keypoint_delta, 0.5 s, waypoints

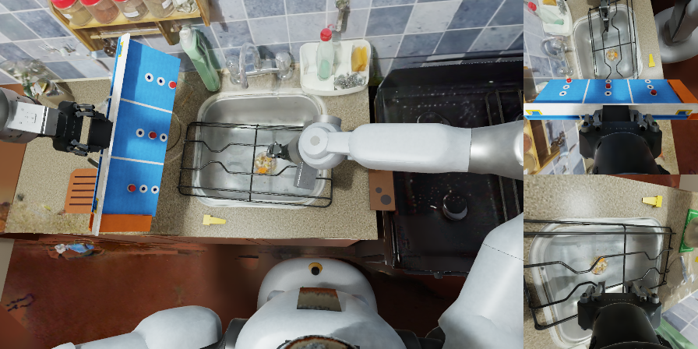R -99 867 300, -45 86 25, -87 -48 9, 40. L -432 578 268, 6 97 25, -21 26 -94, 56. Camera 1363, -15 95 27, 99 16 0

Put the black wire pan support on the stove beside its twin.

R471508500502503495494497497 L476508503497489541479511463
